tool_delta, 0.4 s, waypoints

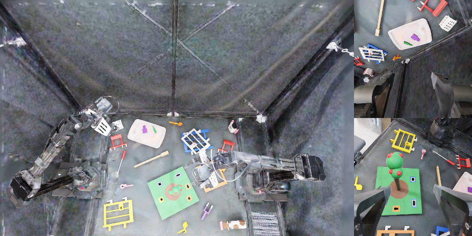R 82 928 176, -73 66 -16, -39 -21 90, 65. L -283 911 410, 39 85 36, -75 7 65, 65. Camera 1249, 3 90 44, 100 -3 0

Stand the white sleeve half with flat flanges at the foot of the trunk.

R477438470514481506500 L482534483488512494500
